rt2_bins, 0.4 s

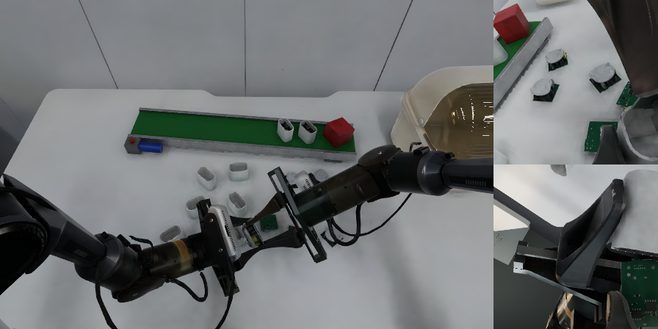R 206 9 169, -23 85 -48, -75 -46 -47, 37. L 222 27 117, 45 -79 -43, -89 -33 -32, 47. Camera -13 33 677, 58 0 -82, -1 -100 0

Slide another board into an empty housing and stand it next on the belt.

0 131 129 121 118 147 123 255 127 128 126 129 129 126 249
